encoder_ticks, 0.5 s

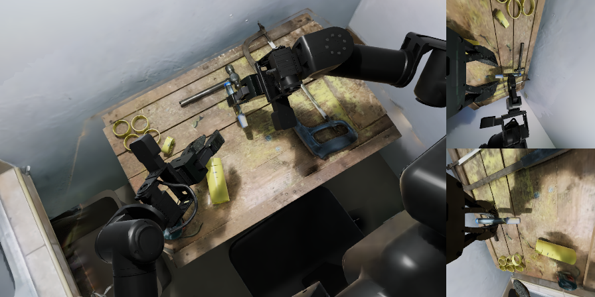R joints -47 -24 57 -90 55 -26 70, 485 20 94, 29 28 -92, 15 93 33, 19. L joints -1 59 -8 -116 101 48 4, 416 143 173, 42 -73 -53, -33 -68 66, 44. Camera 189 254 966, 22 -14 -96, -55 -84 0
1516,1779,2694,1022,2670,1752,2847,19,2036,2719,1961,726,3195,2594,2094,44

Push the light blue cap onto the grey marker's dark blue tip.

1425,1964,2811,1312,2643,1700,2963,0,2071,2754,2005,726,3205,2596,2066,44
